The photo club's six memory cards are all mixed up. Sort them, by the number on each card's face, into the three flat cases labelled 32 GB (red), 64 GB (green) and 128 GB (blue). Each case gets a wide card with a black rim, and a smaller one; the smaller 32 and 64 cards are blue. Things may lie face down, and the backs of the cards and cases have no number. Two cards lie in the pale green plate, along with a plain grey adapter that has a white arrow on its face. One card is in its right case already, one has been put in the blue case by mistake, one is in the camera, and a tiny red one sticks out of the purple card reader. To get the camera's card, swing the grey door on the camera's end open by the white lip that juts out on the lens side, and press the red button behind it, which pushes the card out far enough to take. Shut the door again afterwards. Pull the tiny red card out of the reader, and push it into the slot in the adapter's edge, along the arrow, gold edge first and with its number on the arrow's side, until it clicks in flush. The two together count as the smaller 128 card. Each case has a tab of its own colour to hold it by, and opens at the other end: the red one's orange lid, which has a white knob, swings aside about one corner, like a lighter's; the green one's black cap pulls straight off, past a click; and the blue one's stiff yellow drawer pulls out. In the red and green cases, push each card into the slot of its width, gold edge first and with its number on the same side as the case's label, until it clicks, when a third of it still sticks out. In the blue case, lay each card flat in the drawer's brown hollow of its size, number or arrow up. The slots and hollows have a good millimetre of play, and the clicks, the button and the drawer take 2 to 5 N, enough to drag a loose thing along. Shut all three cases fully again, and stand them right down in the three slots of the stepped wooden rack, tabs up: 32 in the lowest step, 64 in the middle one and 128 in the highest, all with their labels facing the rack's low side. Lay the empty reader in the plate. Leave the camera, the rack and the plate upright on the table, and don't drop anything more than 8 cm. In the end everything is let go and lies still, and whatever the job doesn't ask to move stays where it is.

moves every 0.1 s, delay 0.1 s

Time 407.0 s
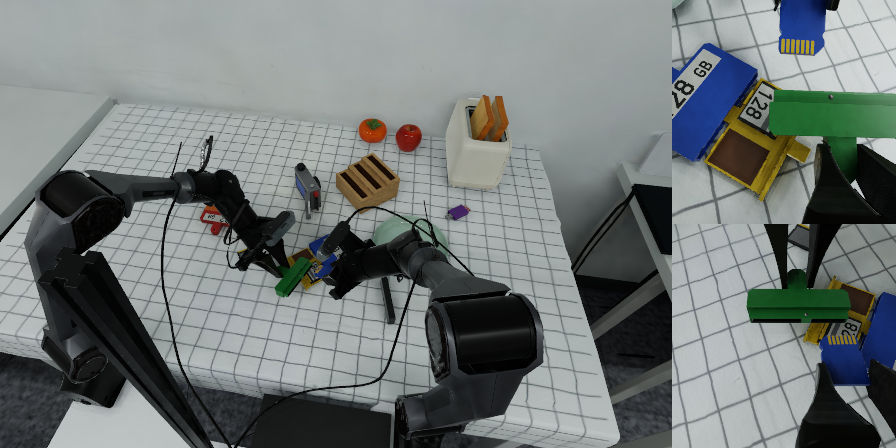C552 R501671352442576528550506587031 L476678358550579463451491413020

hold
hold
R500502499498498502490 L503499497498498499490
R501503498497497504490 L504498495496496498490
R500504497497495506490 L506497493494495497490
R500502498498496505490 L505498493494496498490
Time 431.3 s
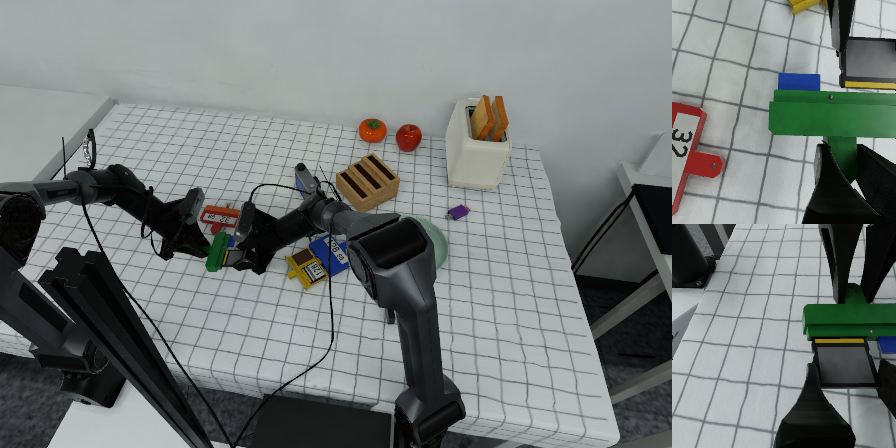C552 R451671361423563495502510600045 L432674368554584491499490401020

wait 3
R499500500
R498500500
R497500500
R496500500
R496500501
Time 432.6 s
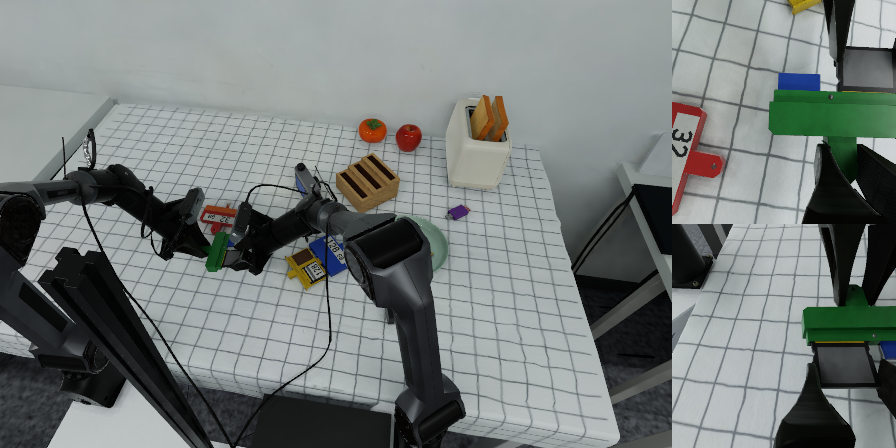C552 R449672361423564496502510600045 L432674368554584491499490401020

hold
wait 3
R494500501
R489500501
R486500500
R485500500
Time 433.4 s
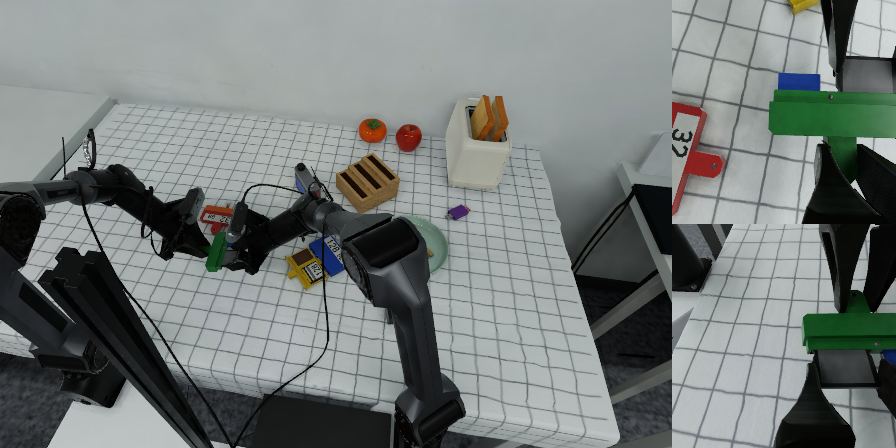C552 R447672361423564495502510600045 L432674368554584491499490400020

R484500501
R483500500
R485500501
R485499500 L502499499
R488498500 L503498498
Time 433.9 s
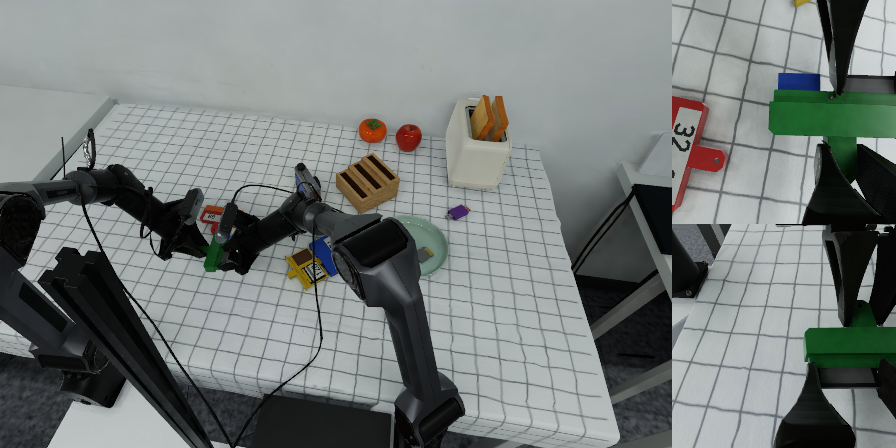C552 R442673362424565495502509600045 L430675369552585492499491400020

R489497499 L505497497498500497490
R490497498 L506497497498500497490
R491497497 L507497497498500497490
R492496498 L507497496498500497490
R492496498 L507497496498500497490
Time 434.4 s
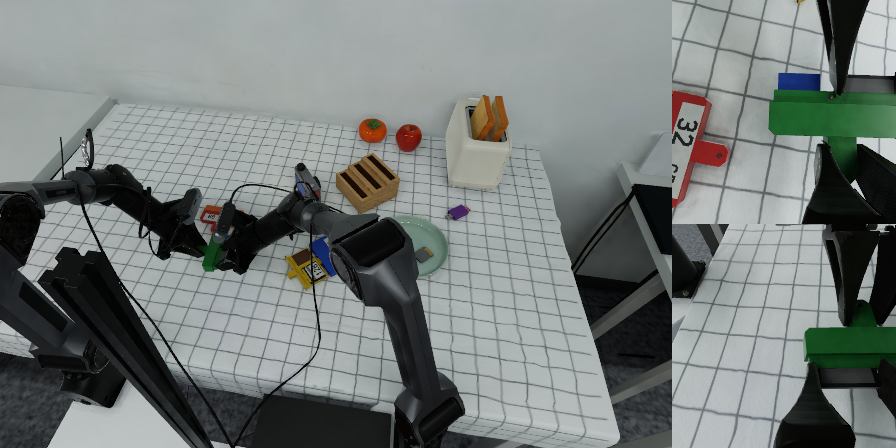C552 R442673362424565495502509600045 L430675369552585492499492400020

R499496497 L507497496498500497490
R506496497 L507497496498500497490
R506496497 L507497496498500497490
R504496498500501502514 L506497497
R502497498500500502510 L504498497
R501498498499500502508 L502499497
R500499496
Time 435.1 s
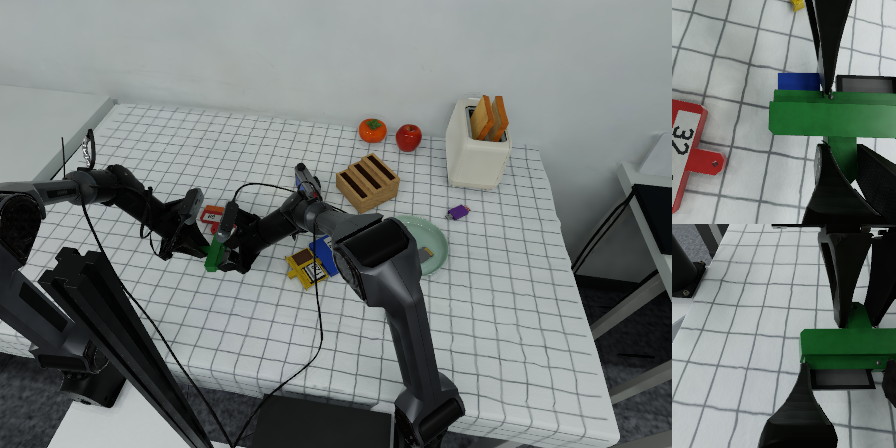C552 R443672363423564496502508600055 L432675369554584491498491400020

R500499497
R500499497
R505499497
R510499498
R512500498
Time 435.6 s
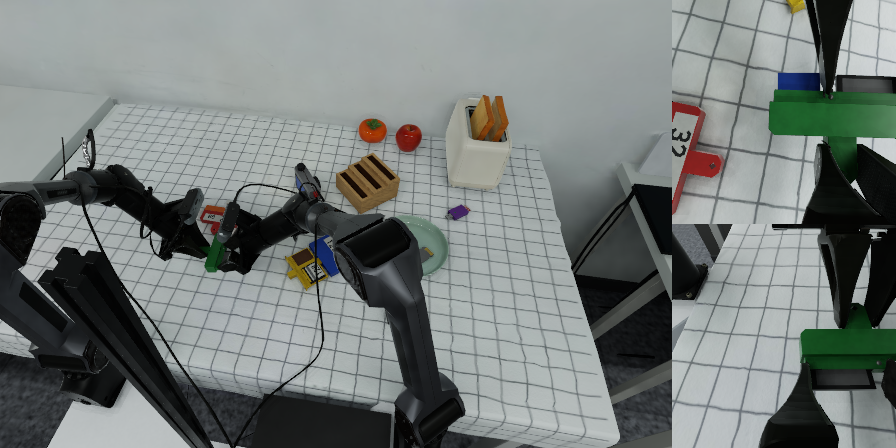C552 R444672362422563496503509600055 L432674368554583490498489401020

R512501498 L498501502
R512500499 L497501502
R512498501 L496502502
R512497502 L496502502
R512497502 L496502501
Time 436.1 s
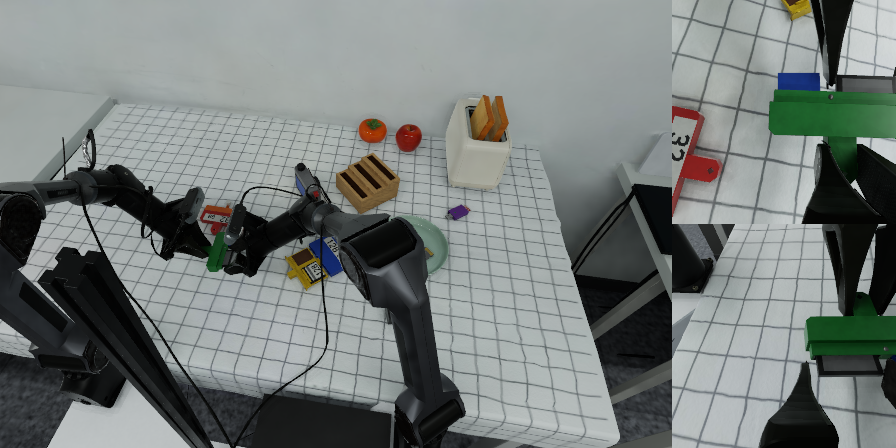C552 R447673361423563495502510599055 L433674368556583490499489401020

R509497501 L497502501
R506497501 L497502502
R504497501 L497501502
R504497501 L498501502
R504497501
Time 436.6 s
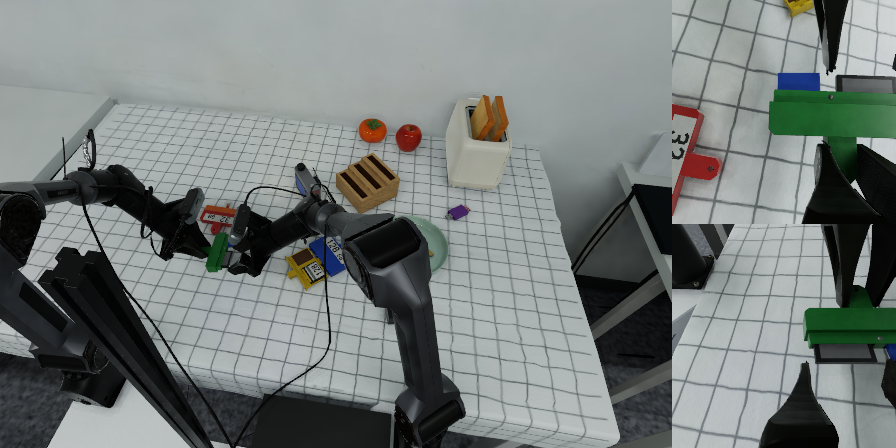C552 R449672361423563495502510599055 L432674368555583490498489401020

R503498501
hold
hold
hold
hold
R514496498499507497477
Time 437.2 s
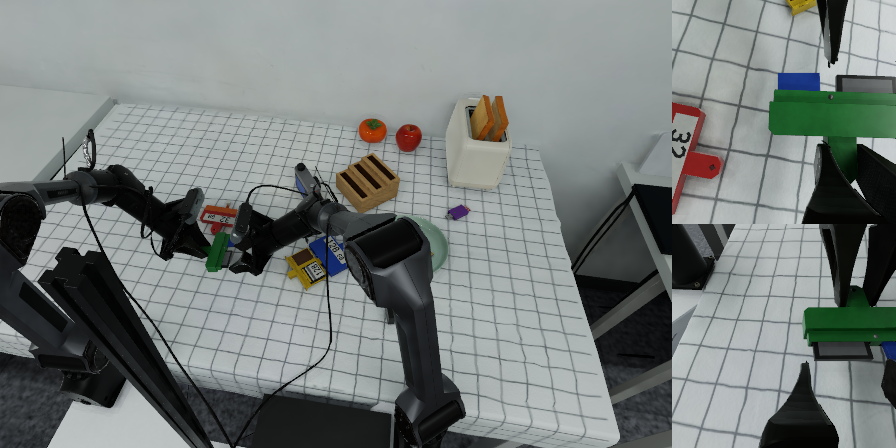C552 R449672361422563495502510599055 L432674368554583490499489401020

R528492495497514495477
R528492497497514495488
R532495499497517494500
R537498498496519492500
R530500499496516493500
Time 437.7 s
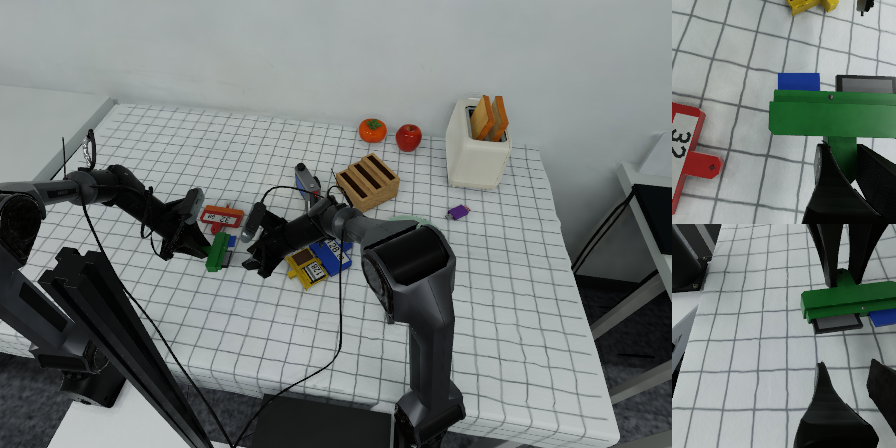C552 R461668358426567506520513597032 L432674368554583490499489401020

R533501499496517493500
R537502498496519493500
R531502499497516494500
R533502499497517493500
R537502499496519493500
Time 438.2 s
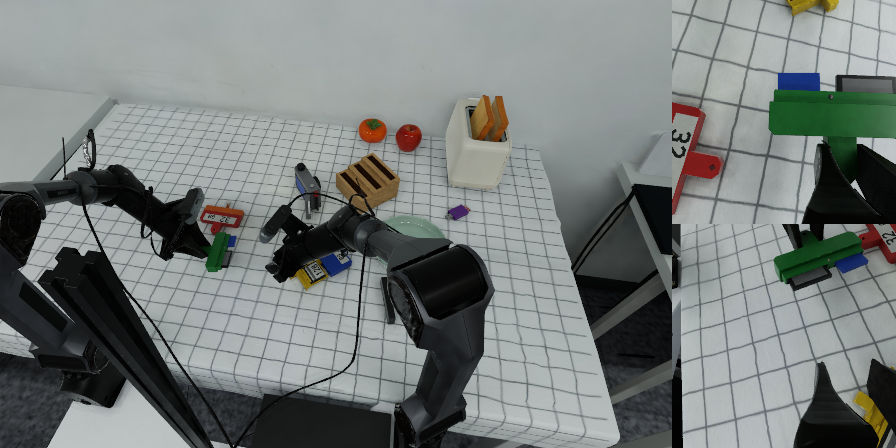C552 R473668356434574517541516590032 L432674368554583490499489401020

R531503499497516494500
R534504499497518493500
R538504498497519493500
R531503500497517494500
R534504500497517493500
